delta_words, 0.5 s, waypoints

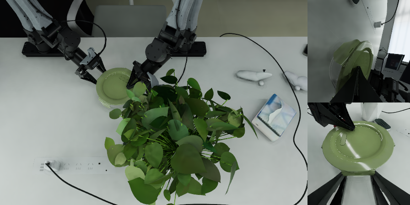R -205 778 510, 69 57 -45, -55 1 -84, 53. L -86 751 457, -71 55 -43, -50 -83 -24, 0. Camera 834, 1 89 46, 100 -1 0

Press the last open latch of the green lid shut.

R right 8 up 25 near 8 tipnear 6 tipright 7 open 27 L right 13 down 24 away 14 tipaway 4 tipright 4
